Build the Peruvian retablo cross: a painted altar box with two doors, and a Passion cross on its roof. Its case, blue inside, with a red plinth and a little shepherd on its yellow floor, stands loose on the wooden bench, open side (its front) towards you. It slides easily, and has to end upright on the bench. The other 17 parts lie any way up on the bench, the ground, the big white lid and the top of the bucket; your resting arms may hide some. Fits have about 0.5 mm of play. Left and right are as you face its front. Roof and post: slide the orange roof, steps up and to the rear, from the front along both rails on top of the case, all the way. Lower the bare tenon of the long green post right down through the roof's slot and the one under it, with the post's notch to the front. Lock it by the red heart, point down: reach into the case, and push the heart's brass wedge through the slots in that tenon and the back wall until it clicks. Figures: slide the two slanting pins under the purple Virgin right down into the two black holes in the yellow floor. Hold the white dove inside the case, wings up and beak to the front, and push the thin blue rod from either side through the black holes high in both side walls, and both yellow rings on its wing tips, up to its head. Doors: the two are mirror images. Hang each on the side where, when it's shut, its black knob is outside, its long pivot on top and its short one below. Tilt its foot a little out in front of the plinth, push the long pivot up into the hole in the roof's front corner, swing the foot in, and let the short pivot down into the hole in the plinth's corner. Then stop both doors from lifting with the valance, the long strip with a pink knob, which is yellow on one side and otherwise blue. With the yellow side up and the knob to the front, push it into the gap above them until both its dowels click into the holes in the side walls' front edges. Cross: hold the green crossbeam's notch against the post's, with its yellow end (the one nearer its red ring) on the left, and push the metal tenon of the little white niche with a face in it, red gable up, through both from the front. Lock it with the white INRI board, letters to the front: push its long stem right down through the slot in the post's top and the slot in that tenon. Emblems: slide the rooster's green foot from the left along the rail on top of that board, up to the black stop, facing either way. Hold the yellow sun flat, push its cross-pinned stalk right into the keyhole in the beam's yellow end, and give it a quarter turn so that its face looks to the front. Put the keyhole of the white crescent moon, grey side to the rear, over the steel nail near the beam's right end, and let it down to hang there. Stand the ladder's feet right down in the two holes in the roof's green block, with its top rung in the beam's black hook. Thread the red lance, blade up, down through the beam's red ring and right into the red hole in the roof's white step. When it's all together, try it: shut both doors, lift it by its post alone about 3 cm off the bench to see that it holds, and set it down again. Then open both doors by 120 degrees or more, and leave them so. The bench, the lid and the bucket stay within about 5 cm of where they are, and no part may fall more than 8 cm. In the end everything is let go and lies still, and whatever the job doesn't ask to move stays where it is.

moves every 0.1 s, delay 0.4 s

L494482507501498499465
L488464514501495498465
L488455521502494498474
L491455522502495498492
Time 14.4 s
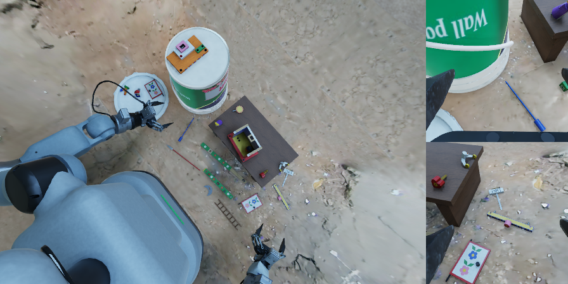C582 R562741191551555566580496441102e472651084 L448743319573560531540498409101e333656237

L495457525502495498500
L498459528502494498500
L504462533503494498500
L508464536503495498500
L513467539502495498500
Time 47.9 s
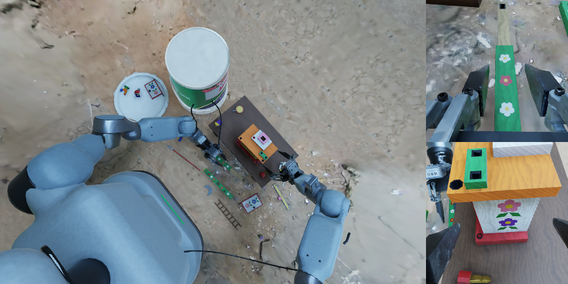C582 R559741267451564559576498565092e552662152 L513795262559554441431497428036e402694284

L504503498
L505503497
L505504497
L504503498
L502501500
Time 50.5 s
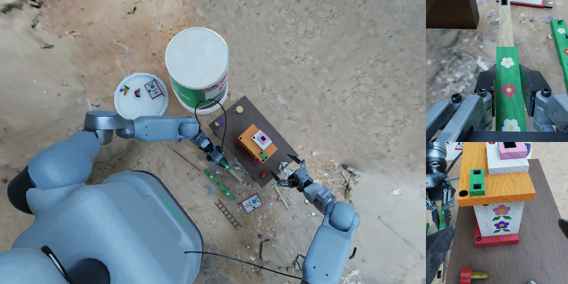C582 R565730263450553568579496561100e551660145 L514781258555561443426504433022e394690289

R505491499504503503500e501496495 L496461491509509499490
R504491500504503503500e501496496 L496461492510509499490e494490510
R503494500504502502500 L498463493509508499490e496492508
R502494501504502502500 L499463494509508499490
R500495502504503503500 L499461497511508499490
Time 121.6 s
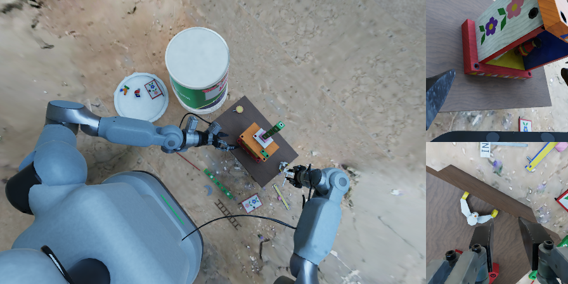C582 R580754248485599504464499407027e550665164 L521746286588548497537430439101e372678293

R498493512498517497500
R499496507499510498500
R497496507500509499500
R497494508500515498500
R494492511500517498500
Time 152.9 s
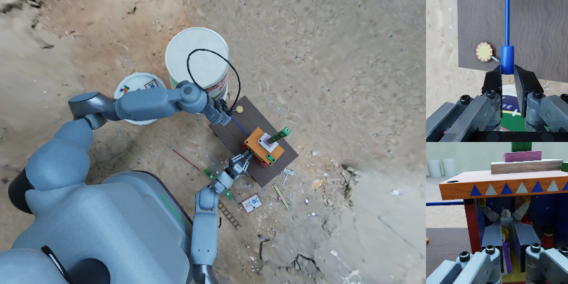C582 R545741277572504569569500428012e485700141 L514737314539592508432535436012e391682300

L502500496
L501500496
L501500496
L501500496
L501500496
L501500496
L501500497
L501500498
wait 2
R503506498
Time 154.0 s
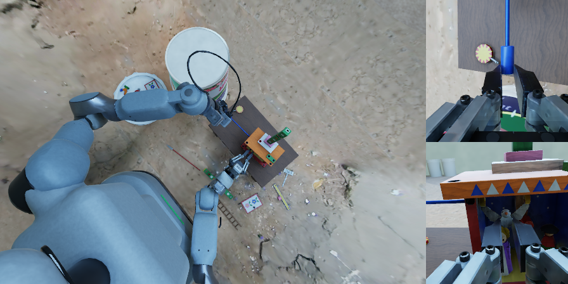C582 R545741277572504569569500428012e485700141 L514736313539592508432535436012e392682300

R506511497
R504509498
R502502499499500501490
R501499499e511498497
R502498499e513498496
R501498500
R501497500501498500490
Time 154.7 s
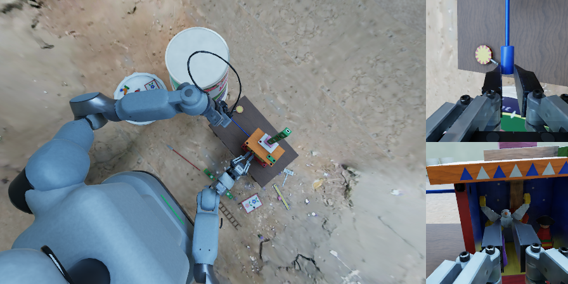C582 R547744275573505568569500427012e486700141 L514736313539592508432534436012e392682300

R501498498
R502497498
R501497499
R501498498
R501499498500499500490
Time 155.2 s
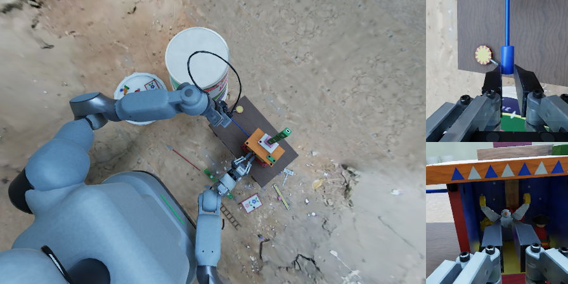C582 R548744274572505569569501428012e489700140 L514736313539592508432534436012e392682300

R501499498e508497495
R501498498e508497496
R501497499500498500490
R501497499
R502497499
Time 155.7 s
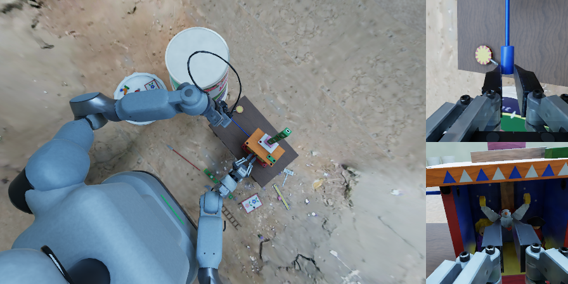C582 R549744273572505570570501428012e490699139 L514736313539592508432534436012e392682300

R501497499
R501498498
R501498498500499499490
hold
hold
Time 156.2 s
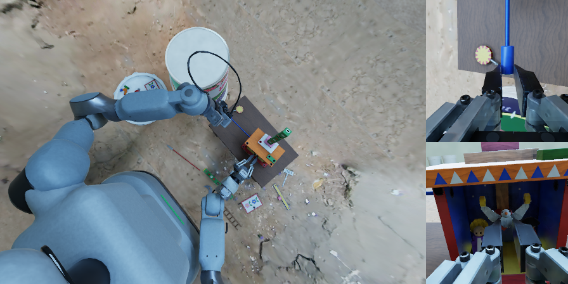C582 R550743272571506570571501429012e493698137 L514736313539592508432534436012e392682300

R499498501
R499498501
hold
hold
hold
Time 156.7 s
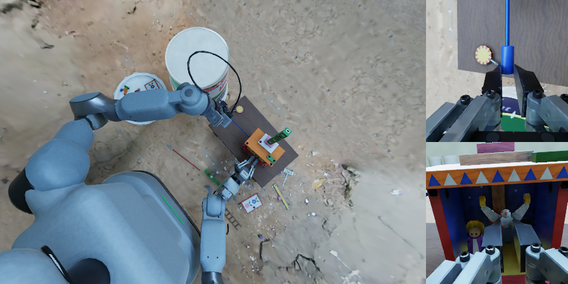C582 R551743271570505571571500429012e494698136 L514736313539592508432534436012e392682300

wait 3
R500504500
R500506501
R501507501
R501502502
R500499502
R499498502
R499497503
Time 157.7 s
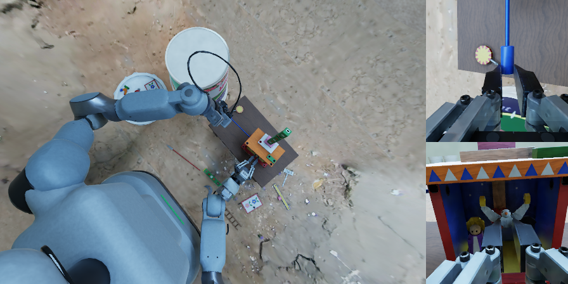C582 R551744271570505571571500430012e493698136 L514736313539592508432534436012e392682300

R499497502
R499497502
R499499502
hold
hold
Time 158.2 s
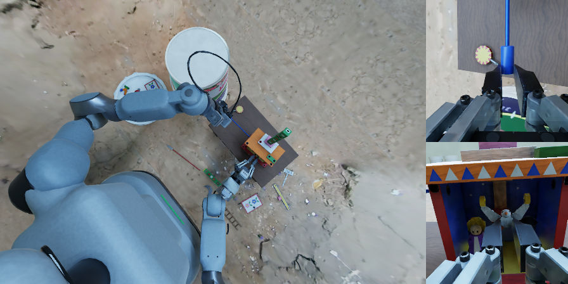C582 R550744271570505571571500430012e494698137 L514736313539592508432534436012e392682300

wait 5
L501500499
L502500498
L502500498
L502500498
L501500498e504508492
L501501498e504509490
L501501498
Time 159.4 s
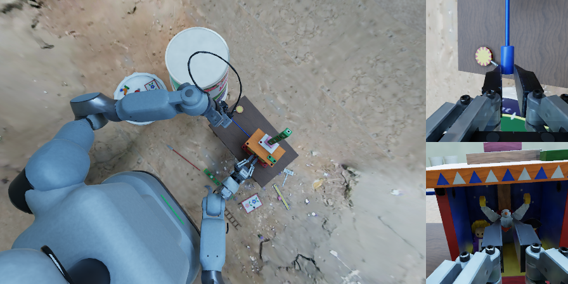C582 R550743272570505571571500430012e493698137 L515736312539592507432534436012e392682299

hold
hold
hold
R501502500500500500509
R501505500
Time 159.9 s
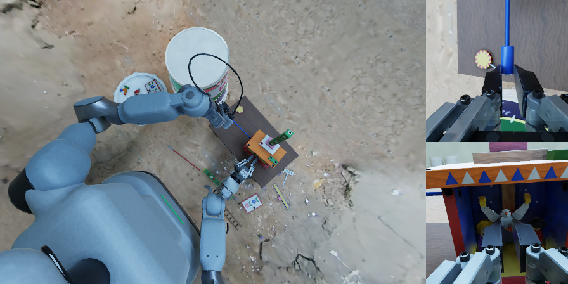C582 R550743272570505571571500430012e493698137 L516736311539592507432534436012e394684297

R501506500
R501507500
R501507501500500501500 Le502505494
R501506501 Le502506493
R501502501 L501500497
L503500496
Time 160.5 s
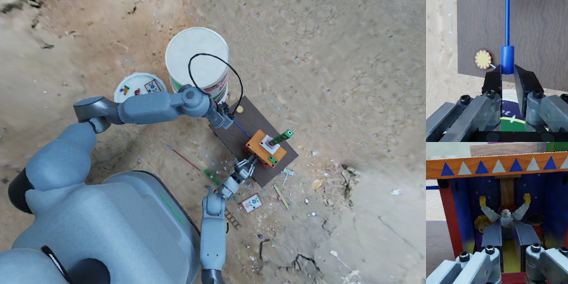C582 R551746272570505571571500430012e493698138 L516736311539592507432534436012e394685297

L505500494
L505500494
L505500494
L505500493e507506493
L506500492e507507492
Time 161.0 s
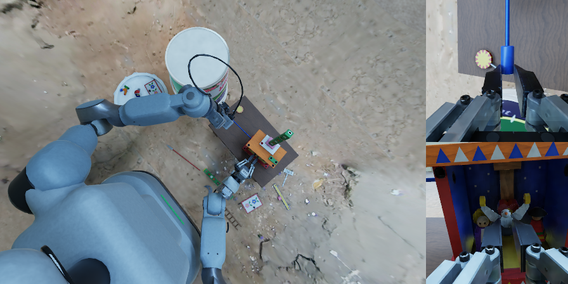C582 R551747272570506571571500429012e493699139 L517736311539592508432535435012e395687295

L504501492
L504500494
L505500494
L506500492
L506500491
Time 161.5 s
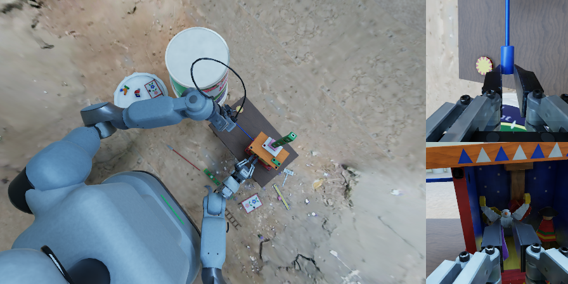C582 R551747272570506571571501430012e493699139 L519736309539592508432535436012e398688293

R498501500 L506500490e507507491
R498501501 L507500488e508508490
R497501501 L508500486
R500500500 L500500500500500500490
R500500500500500500500 L500500500
